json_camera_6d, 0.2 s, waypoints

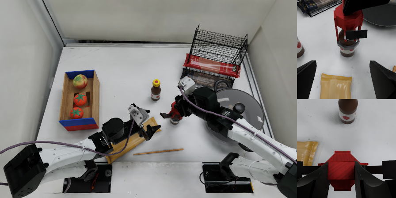R 131 19 880, -54 -33 78, 78 -56 30, 32. L 18 85 858, 83 -43 35, 55 72 -41, 79. Camera 951, 1 -49 -87
{"right": {"position": [0.131, 0.019, 0.880], "rotation": [-0.332, -0.761, -0.557, 0.776, -0.556, 0.297], "gripper": 0.032}, "left": {"position": [0.018, 0.085, 0.858], "rotation": [0.077, -0.538, -0.839, 0.555, 0.723, -0.413], "gripper": 0.079}}

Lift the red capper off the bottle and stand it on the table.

{"right": {"position": [0.129, 0.009, 0.862], "rotation": [-0.318, -0.756, -0.572, 0.781, -0.551, 0.295], "gripper": 0.000}, "left": {"position": [0.018, 0.084, 0.857], "rotation": [0.074, -0.536, -0.841, 0.552, 0.725, -0.413], "gripper": 0.080}}
